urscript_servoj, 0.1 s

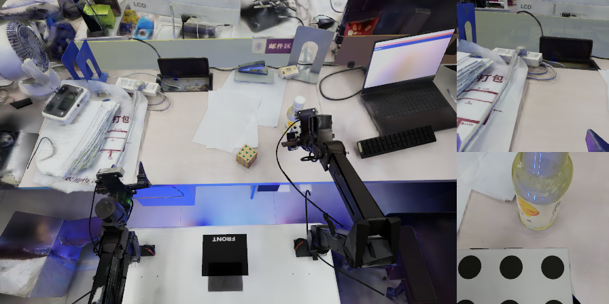R joints 3 70 50 -27 -1 -3, 344 -275 146, 66 7 -75, 13 -99 2, 56. L joints -2 1 1 -1 -3 -5, 248 307 158, 100 3 -8, 4 -100 9, 88. Camera -143 -30 951, 48 1 -88, -3 -100 -2
servoj([0.0553, 1.2287, 0.8700, -0.4799, -0.0246, -0.0589]) # right
rq_move(91) # right
servoj([-0.0324, 0.0120, 0.0104, -0.0151, -0.0521, -0.0898]) # left
rq_move(0) # left

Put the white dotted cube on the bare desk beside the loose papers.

servoj([0.2772, 1.2533, 0.8712, -0.4551, 0.0475, 0.0349]) # right
rq_move(209) # right
